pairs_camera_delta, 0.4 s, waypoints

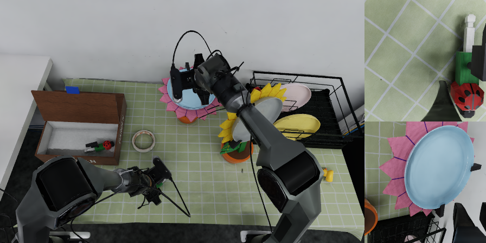R 48 -120 729, -7 -5 100, -13 -99 -6, 18. L -111 236 847, 8 35 93, 60 73 -33, 45. Camera 893, 8 -47 -88

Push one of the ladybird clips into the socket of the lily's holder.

R: position x=+0 y=+0 z=+0 rotation rx=+0.0 ry=+0.0 rz=-0.2 grip=-1 | L: position x=-3 y=+5 z=+7 rotation rx=+10.5 ry=+12.2 rz=-6.5 grip=+1
